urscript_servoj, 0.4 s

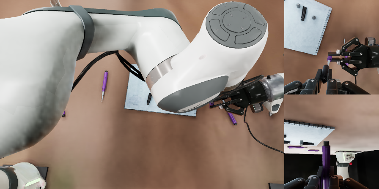R joints -5 22 25 -143 84 118 16, 317 -162 105, -26 91 -32, -96 -27 -1, 14. L joints -63 19 -2 -105 -2 140 -78, 305 -110 238, 10 -28 -95, 25 -92 30, 13. Camera 111 90 748, 33 2 -94, 6 -100 0
servoj([-0.0881, 0.3860, 0.4423, -2.4970, 1.4709, 2.0571, 0.2868]) # right
rq_move(215) # right
servoj([-1.1004, 0.3279, -0.0331, -1.8349, -0.0303, 2.4511, -1.3653]) # left
rq_move(216) # left

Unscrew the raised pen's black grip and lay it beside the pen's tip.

servoj([-0.0693, 0.2519, 0.4299, -2.5329, 1.3788, 2.1821, 0.2359]) # right
rq_move(255) # right
servoj([-1.1718, 0.4245, 0.0702, -1.7793, 0.2337, 2.4962, -1.4814]) # left
rq_move(254) # left
